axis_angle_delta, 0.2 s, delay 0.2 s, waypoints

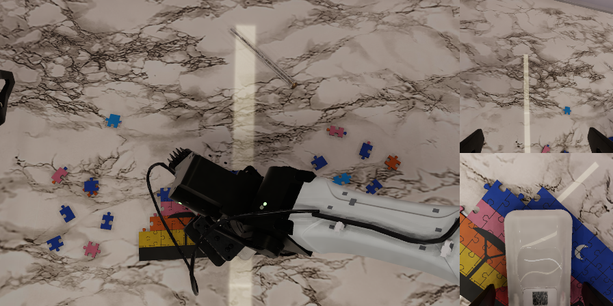R 189 -8 21, 21 22 -95, 72 -69 0, 76. L 309 296 179, 67 -23 -70, -4 -96 27, 94. Camera -2 -4 859, 32 -1 -95, 2 -100 2

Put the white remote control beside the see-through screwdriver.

right position: -0.1 0.0 0.0; rotation: 0.55 0.25 -0.80 0.7; gripper: 7.1
left position: 0.0 0.0 0.0
